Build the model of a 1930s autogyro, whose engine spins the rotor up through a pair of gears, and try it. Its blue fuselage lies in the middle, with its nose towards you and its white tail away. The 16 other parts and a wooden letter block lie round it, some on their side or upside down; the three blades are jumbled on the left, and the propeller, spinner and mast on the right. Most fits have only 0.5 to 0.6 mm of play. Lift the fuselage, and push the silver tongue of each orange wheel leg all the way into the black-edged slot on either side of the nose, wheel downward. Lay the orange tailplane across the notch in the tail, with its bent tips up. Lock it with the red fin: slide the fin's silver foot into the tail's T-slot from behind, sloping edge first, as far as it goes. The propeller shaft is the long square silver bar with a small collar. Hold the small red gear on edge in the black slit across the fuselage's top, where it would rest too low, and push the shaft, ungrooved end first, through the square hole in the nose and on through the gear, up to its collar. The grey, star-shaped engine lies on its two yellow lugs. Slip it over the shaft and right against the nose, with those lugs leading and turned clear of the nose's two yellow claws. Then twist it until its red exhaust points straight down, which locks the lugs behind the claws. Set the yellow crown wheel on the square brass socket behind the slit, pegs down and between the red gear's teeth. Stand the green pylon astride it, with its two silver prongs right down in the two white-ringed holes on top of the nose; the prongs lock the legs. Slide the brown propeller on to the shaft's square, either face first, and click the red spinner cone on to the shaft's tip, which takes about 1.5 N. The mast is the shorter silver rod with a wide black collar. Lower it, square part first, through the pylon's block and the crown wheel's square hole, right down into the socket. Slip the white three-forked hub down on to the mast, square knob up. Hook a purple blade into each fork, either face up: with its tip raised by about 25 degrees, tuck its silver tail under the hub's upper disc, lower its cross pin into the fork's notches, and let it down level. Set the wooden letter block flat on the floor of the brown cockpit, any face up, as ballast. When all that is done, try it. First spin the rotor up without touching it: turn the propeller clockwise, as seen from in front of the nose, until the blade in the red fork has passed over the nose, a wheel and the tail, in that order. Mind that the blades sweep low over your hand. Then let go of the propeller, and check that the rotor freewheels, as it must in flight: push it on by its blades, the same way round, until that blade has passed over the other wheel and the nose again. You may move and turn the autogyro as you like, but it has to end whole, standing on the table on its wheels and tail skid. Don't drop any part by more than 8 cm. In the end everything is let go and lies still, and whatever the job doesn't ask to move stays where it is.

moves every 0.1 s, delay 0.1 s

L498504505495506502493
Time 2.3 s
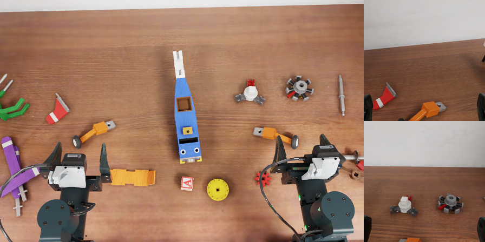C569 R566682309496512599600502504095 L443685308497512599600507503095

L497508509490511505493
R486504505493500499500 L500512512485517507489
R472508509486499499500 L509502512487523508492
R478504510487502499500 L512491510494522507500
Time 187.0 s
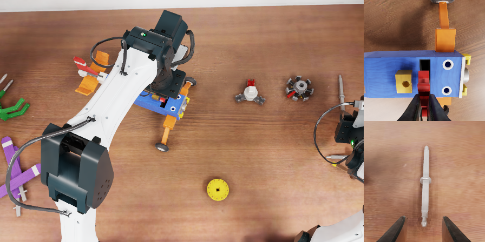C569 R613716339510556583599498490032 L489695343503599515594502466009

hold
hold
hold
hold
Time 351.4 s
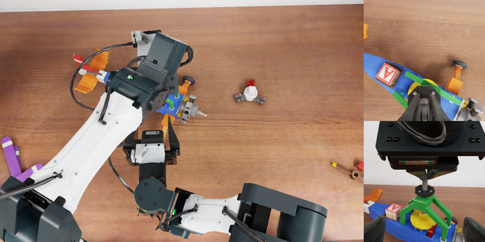C569 R484675318497500600600500503069 L483678347491578561599499516009

L500513502
L500516501
L500518501
L500519501
L500518501
L500518501
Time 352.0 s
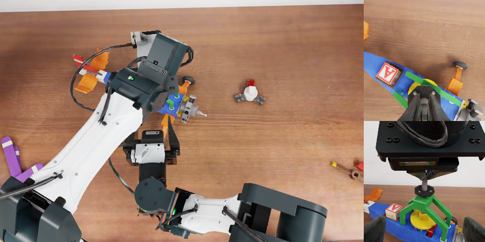C569 R484675318497500600600500503069 L483678347490578562599499517009

L500518501
L500517501
L500515501
L500514500
L500514500
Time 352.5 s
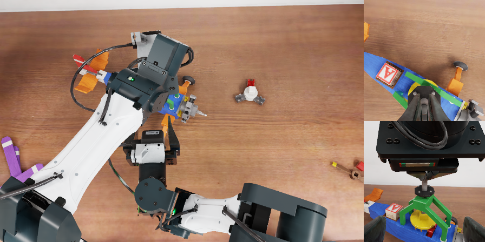C569 R484675318497500600600500503069 L483678347490578562599499517009

L500514500
L500514501
L500514500
L500514500
L500513500497501501492
L500509500
L499505500
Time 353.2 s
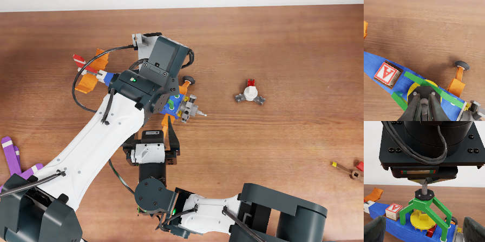C569 R484675318497500600600500503069 L483680348489578562599500517009

L499505500
L499505500
L499505500
L500505499
L501505499
L501505499
L500504499
L500504499
L501504499
L501505499498500500524
L501504499499500500524
L500502499499500500517
L496489500503499500500
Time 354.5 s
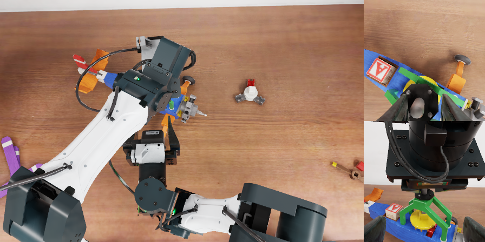C569 R484675318497500600600500503069 L484685347490581558599501515031

L497485501504499500500
L497485501504499500500
R507502500499501495500 L497486501504499500500
R515504499497503490500 L497486501504499500500
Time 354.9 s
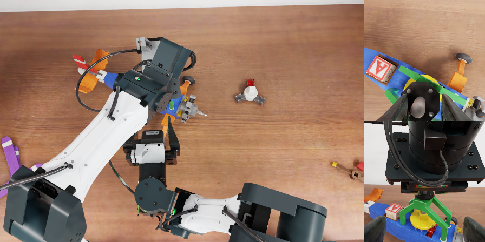C569 R484675318497500600600500503069 L484685347490581558599501515031

R524506498496504484500 L498488502503499500500
R531500497496506484500 L498493502
R534497497496507484495 L499496502
R536498498496508483495 L500496502
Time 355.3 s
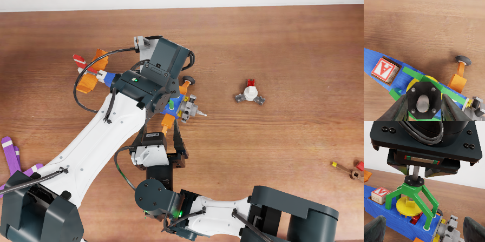C569 R490679316500507600598478502068 L483682347490580559599501516031

R539500499495508483494 L501496502
R541501499494509482500 L501497502
R542500499493509483495 L501497502
R542499499493509486500
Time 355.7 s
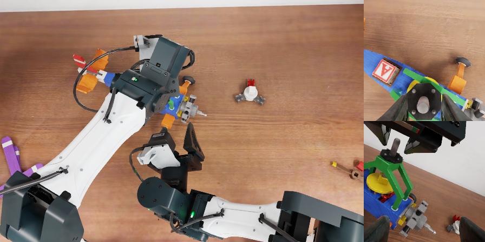C569 R500683315508515598587450501061 L483682347489579560599501516031

R542499499493509489500
R541499499494509490500
R538498499493509492495
R536497499492509492495
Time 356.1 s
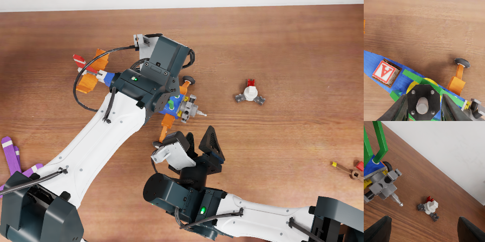C569 R512686314518524595573432503059 L483681347490579560599501516031

R533495501492508494494 L501496496501500500500
R531495501492508496500 L501490493
R532497500490507495495 L500482488
R532499500489507494500 L503474485503499499500
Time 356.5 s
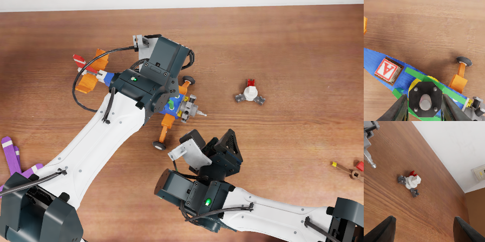C569 R527689312532533588556418510051 L482680345488580559599503516031

R532500500487506494500 L505474479507503497500
R532501500486506494500 L504479474509506497500
R533502499484505493494 L501500469510511498510
R533503498483504492494 L500521467509516501510
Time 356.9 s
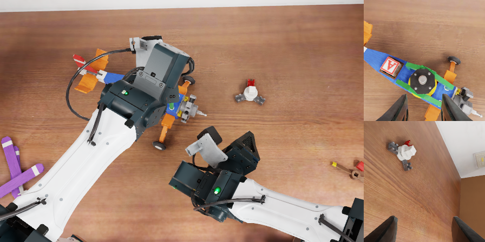C569 R538692311543544579548415521047 L484669339496572569599495511036

R533503498482503492494 L499541465507518503510
R533504497481503492500 L501548465506520504506
R524503498485501494500 L502541472503517504500
R522503497486501495500 L503542473503517505500
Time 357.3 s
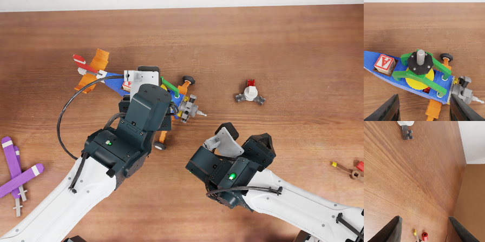C569 R548694311551553568542416534041 L483677331506563578600494497046

R524503497486501495500 L505544474505517503500
R525503497486501495500 L504547472503517503500
R525503497485501496494 L503551472502517504500
R526504495484500496494 L504551473503517503500
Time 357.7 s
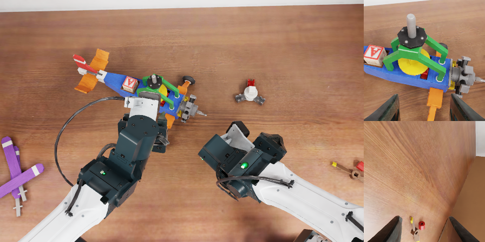C569 R555696310555560558539420545040 L484686326517555582598495483046

R526504495484500496500 L503555471503517504500
R531505494481500496500 L506555484501514504500
R536507493478501496500 L510553498499512504500
R538508493475501498500 L508544499496509505500
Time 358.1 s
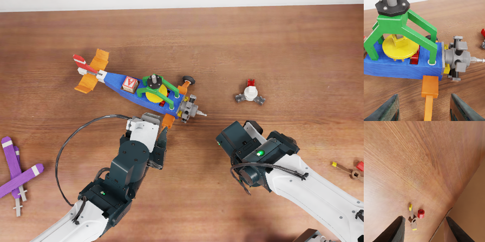C569 R567699309561568541539430559036 L487697324528544585595497469046

R537508494475500500500 L501535492493506505500
R535507495475499502500 L499521489495504503500
R535508495474498503500 L498516491497503502500
R535510495473498505500 L498516491497503501500
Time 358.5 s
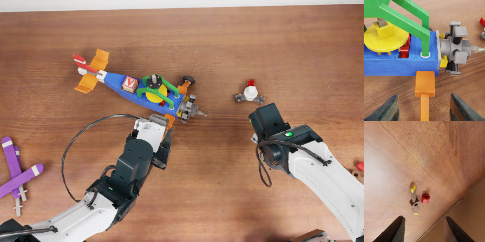C569 R579701307562576522543444571036 L487702324530547583594500467046

R535510495473498506500 L498516491496503502500
R535510495474498508500 L498515492496502502500
R535510495475498510500 L499508496
R533509496477498511500 L499506497
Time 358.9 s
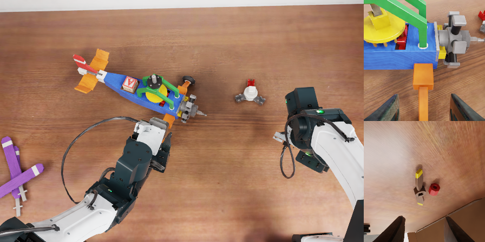C569 R593705304556583495550471581036 L487706322531550581593500465046

R528508496480498512500 L499502499
R523507497484497511500
R516508497489497508500
R511509497493497505500
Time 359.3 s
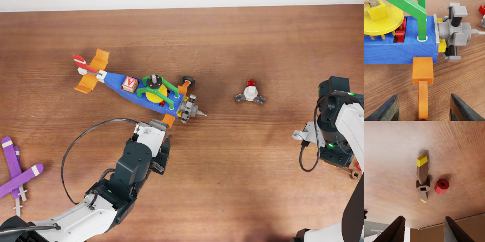C569 R601708303548585480553489584036 L487707321531550581593500464046

R508509497495498504500
R508508497496499503500
R508509498497499502500
R507508498
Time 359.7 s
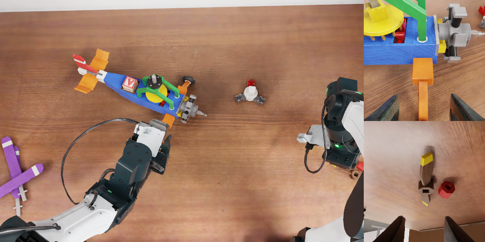C569 R604710302546586476553496585036 L487706321531550581593500464046

R507508497
R506509494497500502500
R504509493496500502500
R502508492496500502500
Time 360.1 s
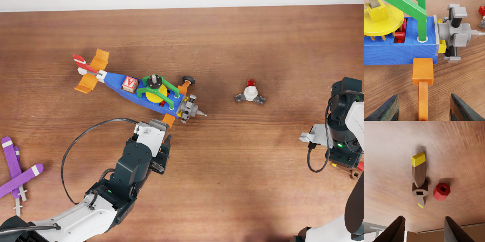C569 R606712303545586476552496585036 L487706321531550581593500464046

R501506494497500502500
R501505494
R501505494
R500505494
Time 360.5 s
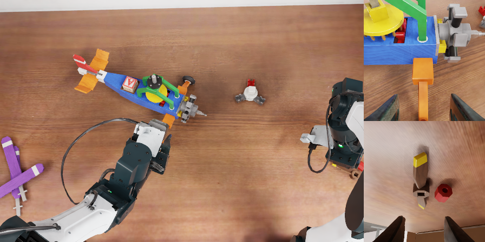C569 R606712303545586475552497585036 L487706321531550581593500464046

R500504495
R500503497
hold
hold
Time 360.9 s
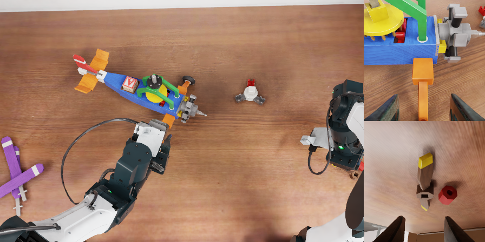C569 R606713301544586474553499585036 L487706321531550581593500464046

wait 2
R505508498
R509515496501499499500
R508513494
R507512493
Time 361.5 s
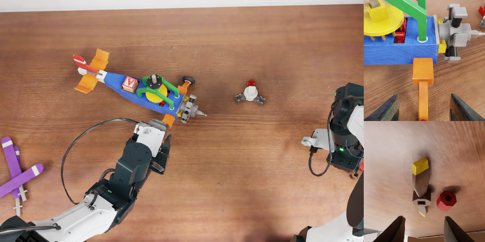C569 R608717301544586475553497585036 L487706321531550581593500464046

R508511495
R509512494
R507508495
R504503497
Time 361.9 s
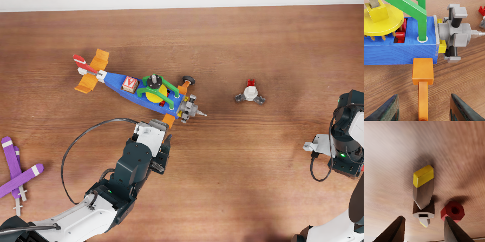C569 R611721299543587475553498585036 L487706321531550581593500464046

R503500499
R502499499
R502499500
R503502499
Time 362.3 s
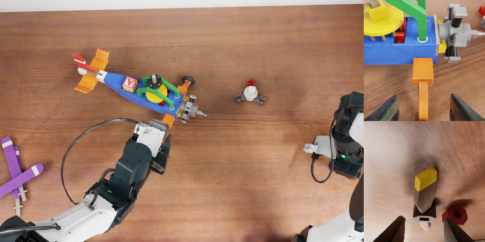C569 R611722299543587475552499585036 L487706321531550581593500464046

R505504498
R505505497
R505505496
R505505497
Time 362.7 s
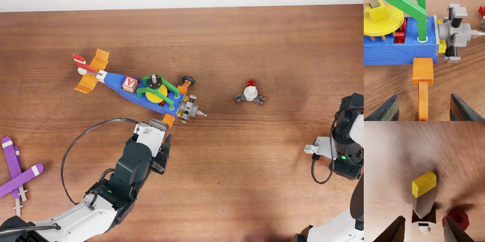C569 R612724299543587475552498585036 L487706321531550581593500464046

R505505497
R504503498
R503500498
R502499499
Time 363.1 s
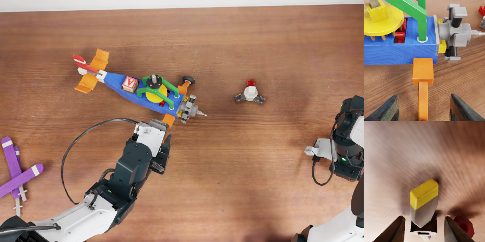C569 R612725298543587475552499585036 L487706321531550581593500464046

R502498499
R502498499
R502498499
R502499499500500498465
R501499500500500499465
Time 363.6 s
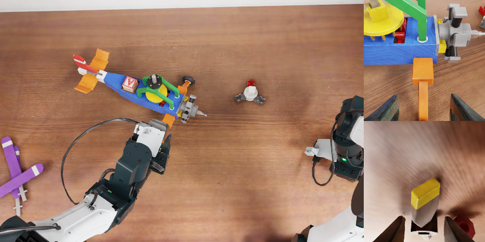C569 R613725298544586475552499586021 L487706321531550581593500464046

R501499500500500499480
R501499501500500500480
R500499501500500500480
hold
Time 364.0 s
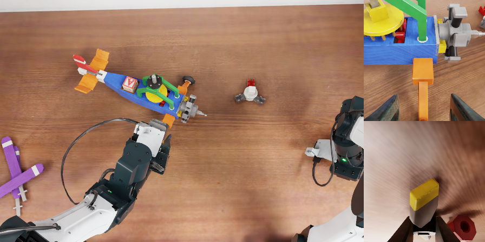C569 R613725298544586475552498586021 L487706321531550581593500464046

hold
hold
hold
hold
R501499502
R501499502
R501499502
R501499502
R501499502
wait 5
R499493499
R499486499
R497481501 L503505508
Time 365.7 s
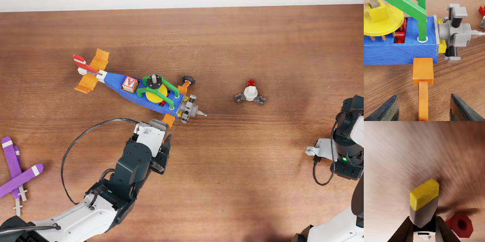C569 R613725298544586474552499586021 L487706321531550581593500464046

R496476504503500501490 L506510515
R492477507505500503490 L507515520
R487480509507499505490 L511511524
R481483510508499508490 L513503524
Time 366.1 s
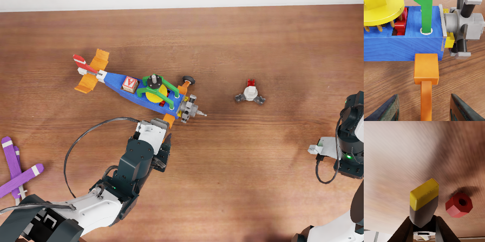C569 R612718298542587474552501585021 L487712325529552580594500466046

R476483511508499510490 L512501521
R469481515510499513490 L510501518
R463480517511499516490 L510501518
R457479519513499519490 L508499514
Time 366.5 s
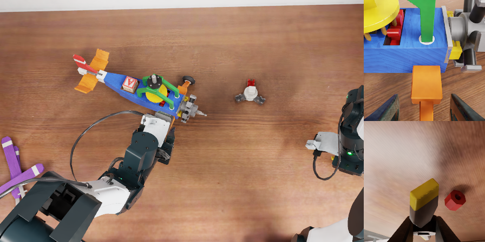C569 R606714299534591478550502586021 L489714329530551580594500466046

R454480520514499521490 L507497510
R463485515511500516490 L506494509
R461486515511500518490 L506494508
R457485515511500520490 L506494508
